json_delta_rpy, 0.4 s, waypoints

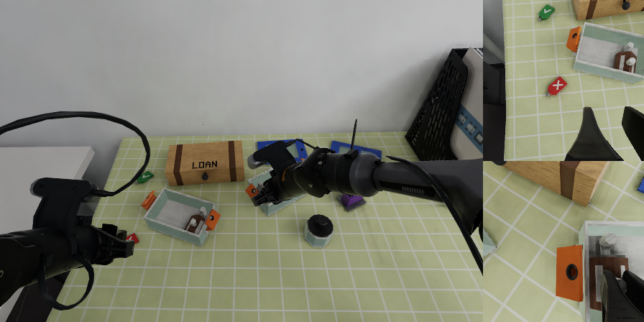R 391 -11 45, 44 27 -85, 52 -85 0, 11. L 221 270 162, 56 -7 -82, -12 -99 0, 29. Camera 13 42 567, 67 2 -74, 0 -100 -3

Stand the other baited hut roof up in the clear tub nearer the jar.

{"right": {"position": {"x": -0.9, "y": -0.3, "z": -0.4}, "rotation": {"roll": 0.0, "pitch": 0.0, "yaw": -0.3}, "grip": 0.27}, "left": {"position": {"x": -0.1, "y": -0.1, "z": -0.2}, "rotation": {"roll": 0.0, "pitch": 0.0, "yaw": -0.1}, "grip": 0.30}}
